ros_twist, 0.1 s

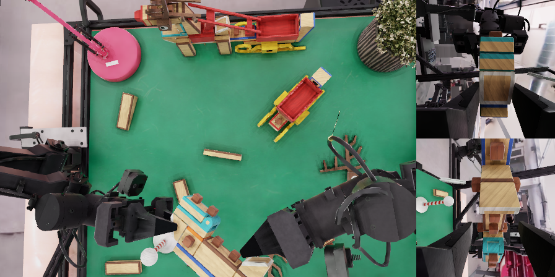R -118 -24 361, -47 85 -23, 6 29 95, 48. L -102 98 323, -5 -95 30, 6 29 95, 31. Camera 13 -20 822, 5 13 -99, 0 -99 -13

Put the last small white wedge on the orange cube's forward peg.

right_twist: {linear: {x: -0.004, y: 0.004, z: -0.009}, angular: {x: -0.06, y: 0.03, z: -0.03}}
right_gripper: {position: 0.047}
left_twist: {linear: {x: 0.000, y: 0.000, z: 0.000}, angular: {x: 0.00, y: 0.00, z: 0.00}}
left_gripper: {position: 0.017}
